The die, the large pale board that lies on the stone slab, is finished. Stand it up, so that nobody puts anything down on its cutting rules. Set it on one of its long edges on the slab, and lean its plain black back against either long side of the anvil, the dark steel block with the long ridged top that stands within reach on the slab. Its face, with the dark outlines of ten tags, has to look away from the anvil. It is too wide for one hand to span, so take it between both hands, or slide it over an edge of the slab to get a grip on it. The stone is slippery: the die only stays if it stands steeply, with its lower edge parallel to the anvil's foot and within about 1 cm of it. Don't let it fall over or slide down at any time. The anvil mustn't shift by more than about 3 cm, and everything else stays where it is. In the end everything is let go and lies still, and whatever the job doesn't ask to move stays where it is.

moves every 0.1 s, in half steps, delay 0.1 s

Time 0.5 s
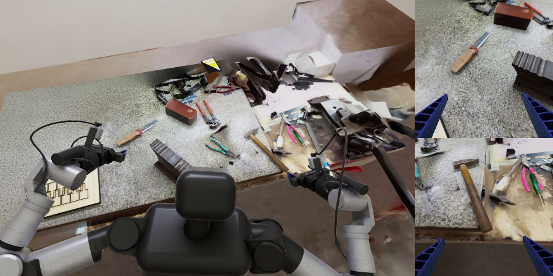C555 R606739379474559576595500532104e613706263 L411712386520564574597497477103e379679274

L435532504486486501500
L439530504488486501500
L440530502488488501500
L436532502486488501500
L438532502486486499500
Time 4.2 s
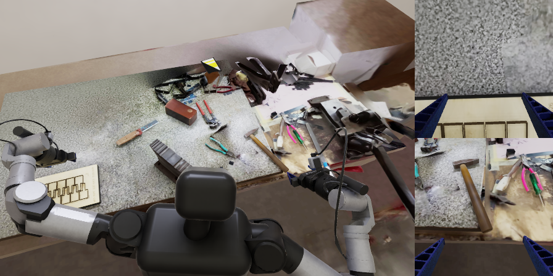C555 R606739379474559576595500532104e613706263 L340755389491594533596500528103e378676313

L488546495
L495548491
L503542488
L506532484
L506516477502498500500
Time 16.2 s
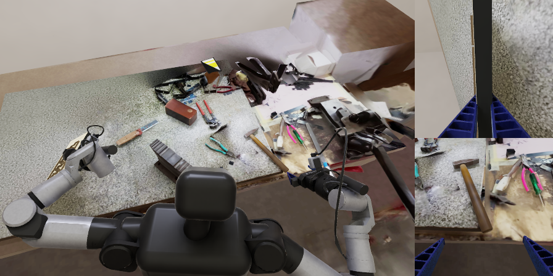C555 R606739379474559576595500532104e613706263 L360735383432565534566575488018e376680306

L544476506499478494490
L550482499497474492490
L552478503499476494490
L552478501499478492490e558440544
L555480497499476490490e558446538
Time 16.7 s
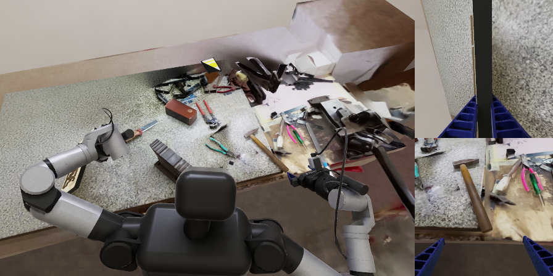C555 R606739379474559576595500532104e613706263 L376732384435573520575567501018e388661322

L552476499501474492490
L557478498501476492490
L559480496501476492490
L559480496501476492490
L528486497500484498490
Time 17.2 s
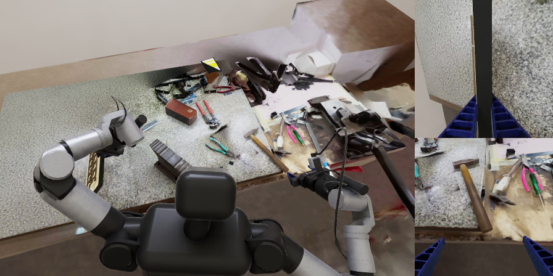C555 R606739379474559576595500532104e613706263 L394728384441581509581557517018e400651330

L528488497502484496490
L545486492503478494490e543474512
L563482496503476490490e555470514
L528484499502484496490
L528488497502484496490
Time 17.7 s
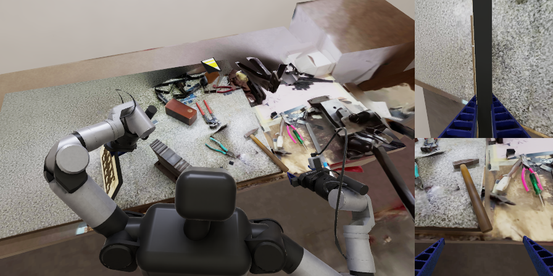C555 R606739379474559576595500532104e613706263 L409725383448585503582549530018e410647334

L547488495503478494490
L562486498503478490490
L530490499502484496490
L532492497502484496490e530486503
L547492495505478494490e538484504
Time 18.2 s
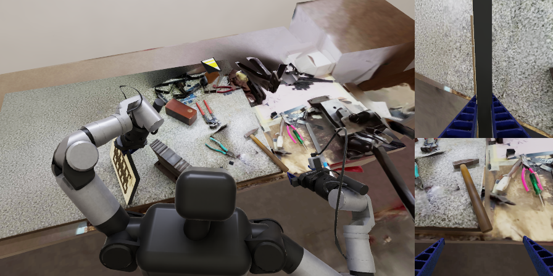C555 R606739379474559576595500532104e613706263 L422724383455589499580541544018e416645336

L562490500507478491490
L532492501504486496490
L534496499504486496490
L548498499507478493490
L566496501509478489490
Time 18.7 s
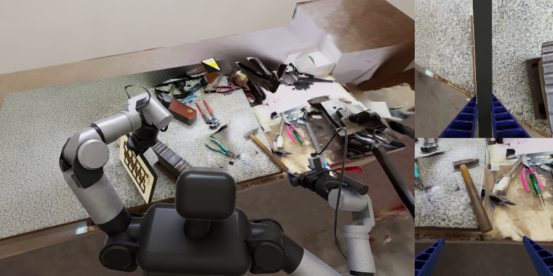C555 R606739379474559576595500532104e613706263 L436723383463593497575532558018e423642337

L562498502509478491490
L558500502509480493490
L540500502507486495490
L530502503506488497490
L528504505504486496490
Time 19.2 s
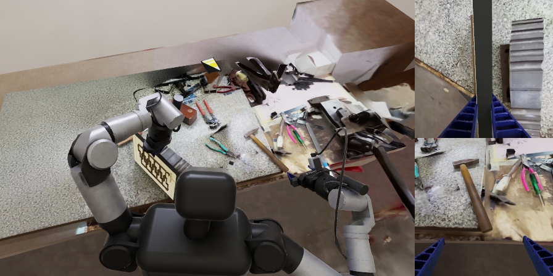C555 R606739379474559576595500532104e613706263 L452724384472596500568520571018e429641338

L522502502502490498490e501510514
L511504511e500516520
L505506515
L503506514
L497502508
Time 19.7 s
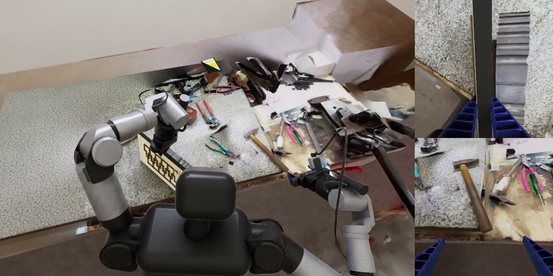C555 R606739379474559576595500532104e613706263 L458725386474597501565517574018e431643341

L497504508498498504490
L497504508e504516521
L497506508496498504490e504518522
L497506508
L497508508496498504490
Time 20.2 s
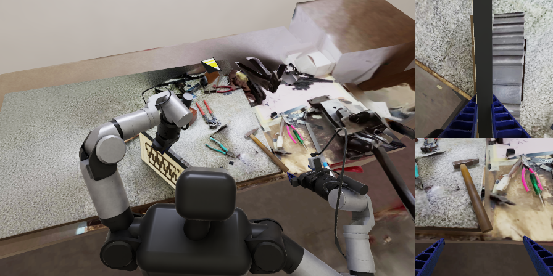C555 R606739379474559576595500532104e613706263 L460725388473596500565519574018e433645344

L497510508495498506490
L495510506496496504490
L494510503
L492508501
L492508499
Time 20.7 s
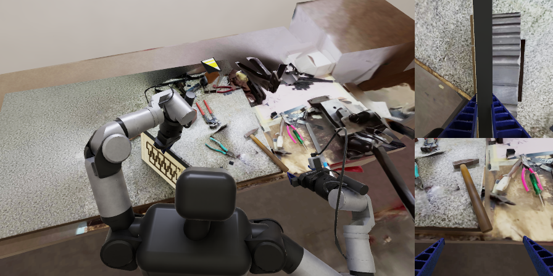C555 R606739379474559576595500532104e613706263 L461725389471596498565521573018e436647345

L492508499
L492508499
L492508499
L492508499
L492508499
L492508499
L492508499
L492508499
L492508499
L492508499
L496504500500498502517
L500502500500500500517
L498502498498500500534
L492500497498498502522
L490502499498498502512
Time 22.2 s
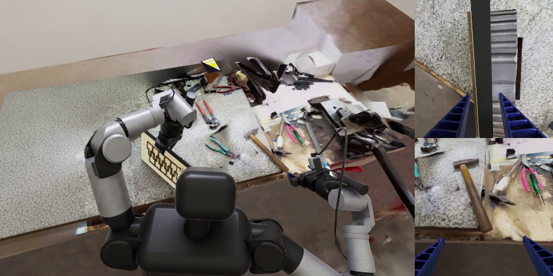C555 R606739379474559576595500532104e613706263 L462725389473596499566519573047e436646345

L488502499
L488502499
L490502499
L490502499
L496488502500498502511
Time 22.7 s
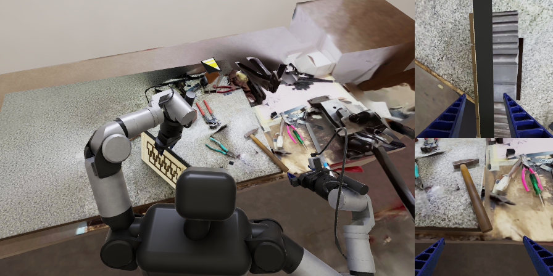C555 R606739379474559576595500532104e613706263 L461725389472596499565520573053e436646345

L500474502500498502511
L504450504500500500514
L505436507500500500509
L496432496507500495513
L486434482511500491509
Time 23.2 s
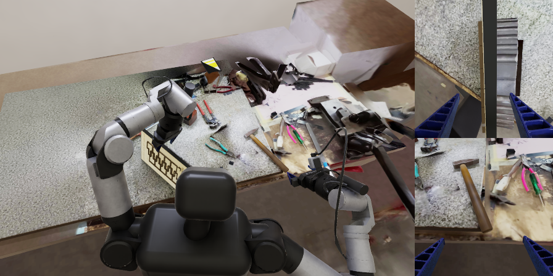C555 R606739379474559576595500532104e613706263 L461715389472596498565520574072e437645344

L482456478509500493506
L488480481507502495500
L489492487504502496500
L491492491504500496500
L495494491
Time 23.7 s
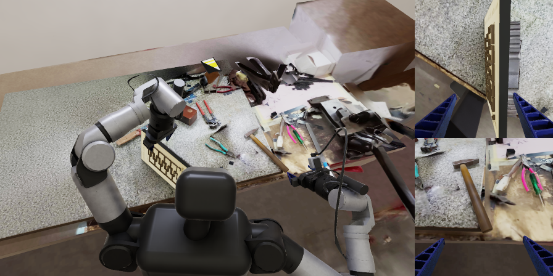C555 R606739379474559576595500532104e613706263 L457707385477597504566512575080e429641337

L495494493504500498500
L495494493
L493494493504500498500
L495494493
L496496498
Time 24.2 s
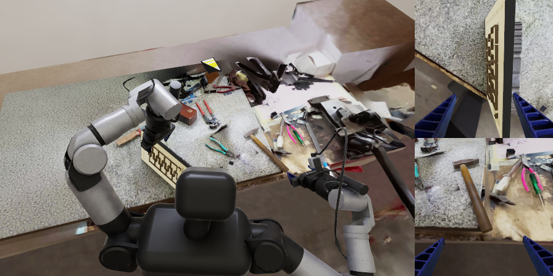C555 R606739379474559576595500532104e613706263 L456706383479597507566509575080e425640334

hold
hold
hold
hold
hold
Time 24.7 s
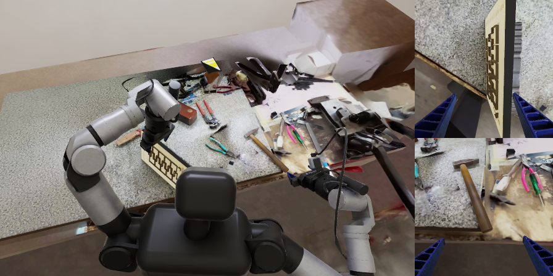C555 R606739379474559576595500532104e613706263 L456706383479597507566509575080e425640334

hold
hold
hold
hold
hold
